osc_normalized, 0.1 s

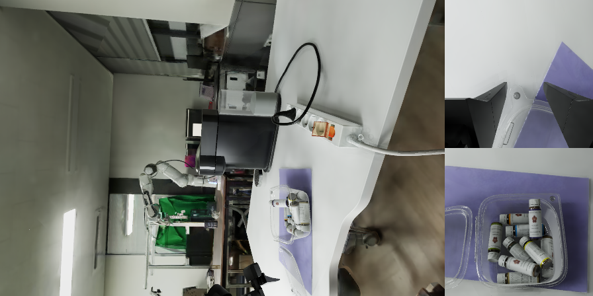R 415 226 39, 43 16 -89, 84 -43 33, 50. Camera -33 -501 310, 88 47 -10, -7 -8 -99

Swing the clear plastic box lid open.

[0.004, -0.007, -0.003, 0.000, 0.000, 0.000, -0.14]
